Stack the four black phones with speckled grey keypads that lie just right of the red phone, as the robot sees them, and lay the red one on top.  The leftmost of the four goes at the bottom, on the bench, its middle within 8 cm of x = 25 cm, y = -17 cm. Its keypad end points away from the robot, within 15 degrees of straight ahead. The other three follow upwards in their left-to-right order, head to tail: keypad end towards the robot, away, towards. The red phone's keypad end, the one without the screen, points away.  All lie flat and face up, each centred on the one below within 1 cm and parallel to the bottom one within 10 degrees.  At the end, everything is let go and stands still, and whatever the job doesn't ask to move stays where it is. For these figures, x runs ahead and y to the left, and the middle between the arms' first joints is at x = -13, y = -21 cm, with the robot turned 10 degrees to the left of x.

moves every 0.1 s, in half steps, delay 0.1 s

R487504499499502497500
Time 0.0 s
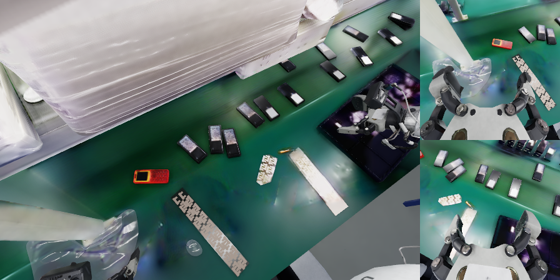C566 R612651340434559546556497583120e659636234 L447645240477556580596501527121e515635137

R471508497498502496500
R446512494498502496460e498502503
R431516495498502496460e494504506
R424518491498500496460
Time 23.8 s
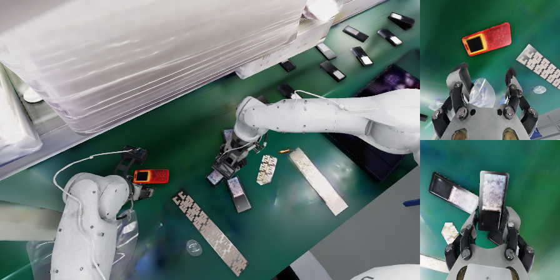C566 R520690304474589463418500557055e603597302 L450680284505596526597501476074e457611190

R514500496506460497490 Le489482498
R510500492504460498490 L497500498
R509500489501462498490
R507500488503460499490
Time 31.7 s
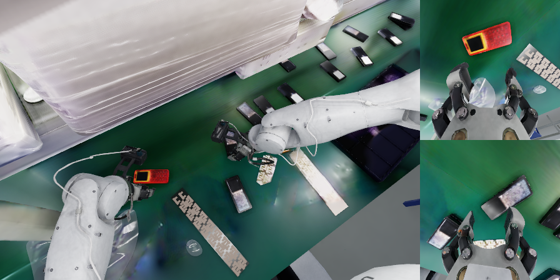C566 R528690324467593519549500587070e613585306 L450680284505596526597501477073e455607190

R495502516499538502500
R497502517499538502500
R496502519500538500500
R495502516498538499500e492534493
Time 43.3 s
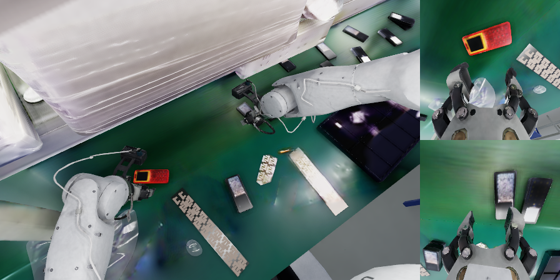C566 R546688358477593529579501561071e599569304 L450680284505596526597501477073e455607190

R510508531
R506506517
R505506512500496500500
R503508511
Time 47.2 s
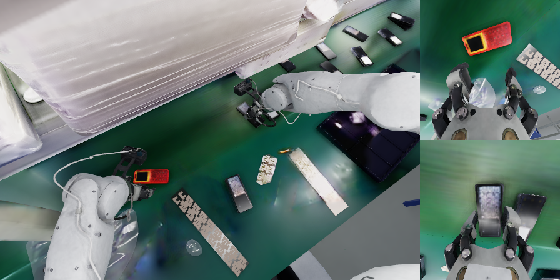C566 R549697367476593527576501565055e599582304 L449680284504596526598501481073e455607190

R498448499502488501490 L506506510501466498500
R499444497503474499490 L508508514501462498500
R495454481502466501490 L510510515500462500500
R494460471502464501490 L508510514500462500500
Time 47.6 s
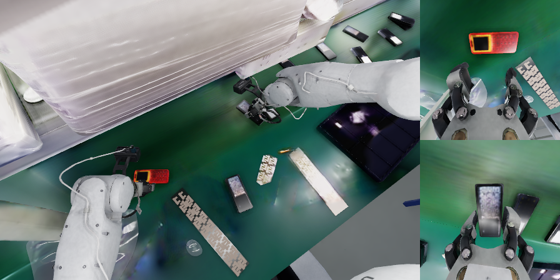C566 R548688365472593524565500576055e600574305 L449681286496596527600501508073e457610191

R493474461500462500490 L510510515501462498500
R492482463500462500490e520478502 L507510516501462498500
R492490463500462500490e519488504 L507510516500462500500
R489494459499464502490 L505510515498460499500
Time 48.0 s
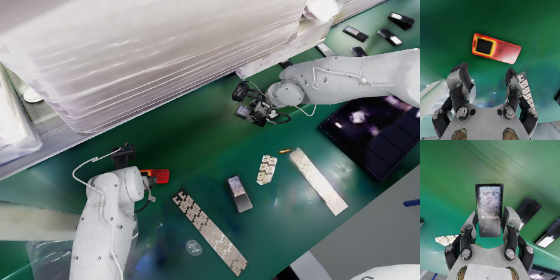C566 R546685356467593515540500592055e602569305 L450683289489596525593501536073e460612195

R488496461499462502490 L508510514498460499500
R493496461500462500490 L505510515500462500500
R490496462500462500490 L507508516501462498500
R489496459500462500490 L506508517501460498500
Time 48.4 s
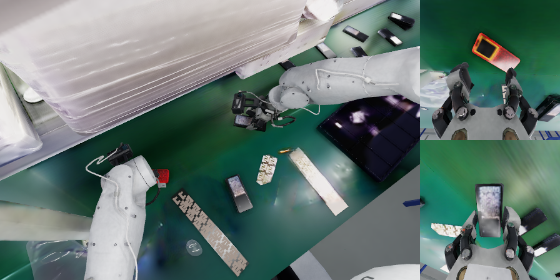C566 R544685348464593504513501599055e603567305 L451685292483596520579501562073e464615200

R490498462502462501490 L506510517500460500500
R491498460500462500490e504500500 L506508517500462500500
R491498460500462500490e503502502 L504508516500462500500
R488498461499462502490 L504508516502460501500
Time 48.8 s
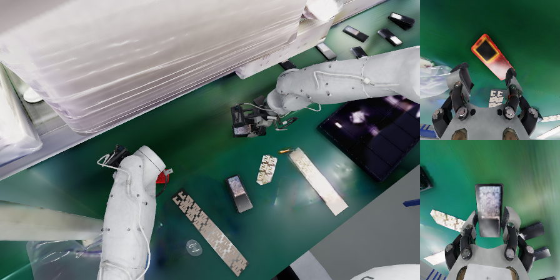C566 R541684340464593495485500599055e601566304 L451687294477596514558501582073e471617206

R490500457500462500490 L506508517500460500500
R490500457500462500490 L510510515501460498500
R490500457498460499490 L522520510501456491500
R490498462500462500490 L524524510502456489500
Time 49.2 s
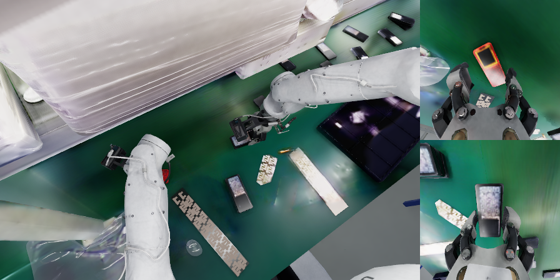C566 R539684330467593484457501590055e600566304 L449687297470595507532503595073e486620215

R488498461500462500490e496506500 L523518509502460489500
R490500457498460499490e497508501 L523514509502466489500
R486500457499462502490 L518508506502480492500
R489500459499462502490 L518506506501494494500
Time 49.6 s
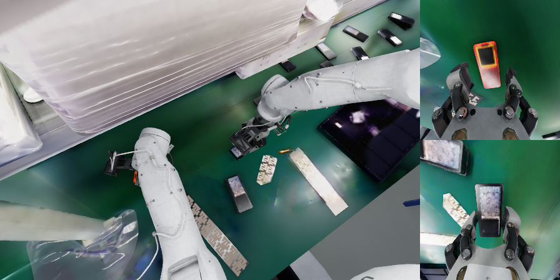C566 R537684322473593476433500575055e597567303 L451689299473596502510501599073e500619224

R489498456500462500490 L504502500
R490500457500462500490
R489498456498462499490
R489500456498462499490 Le515496506
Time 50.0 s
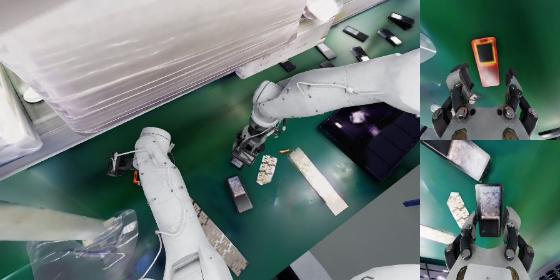C566 R535684313481593469415501553055e593567302 L452690299473596502510501599073e502618226

R488500458500460500490 Le517496507
R489500459500460500490 L509500505
R489500459500462500490 L500500500
R489500459500462500490
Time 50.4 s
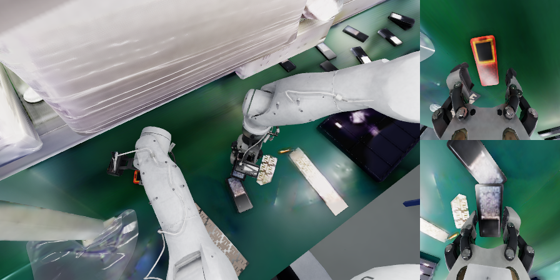C566 R533684305491593465404501527055e587567299 L452690299473596502510501599073e503617226

R488500458500462500490
R488500458500462500490
R489498459500462500490
R491498464500464500490
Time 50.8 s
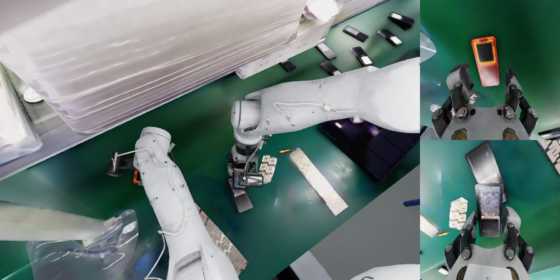C566 R531684296501593464400501499055e581567296 L452690299473596502510501599073e504617226

R494500475500476500490
R496500484500482500490 Le510496506
R497500485500482500490 Le512494507
R495498485500484500490 L505500503
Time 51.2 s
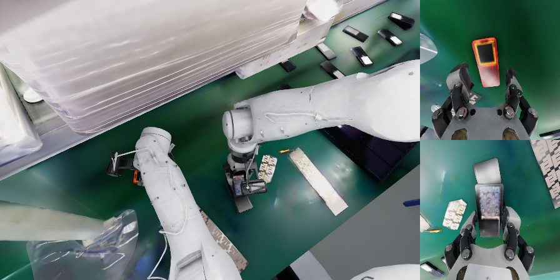C566 R530684291507593464402501482055e577567293 L452690299473596502510501599073e504617227

R495498488500486500490
R496500491502488501490
R499500495502494501490
R500498493500488500490
